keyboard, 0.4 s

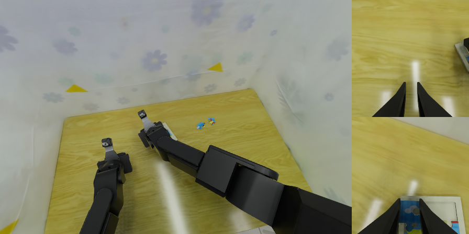R -117 639 295, -35 78 52, 82 -1 57, 27. L -218 610 170, -18 77 62, 96 0 28, 17. Base. Camera 678, 0 87 50, 100 -1 0

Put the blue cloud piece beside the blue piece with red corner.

R> d60 r10 w27 i2 e11 x3 L> x1
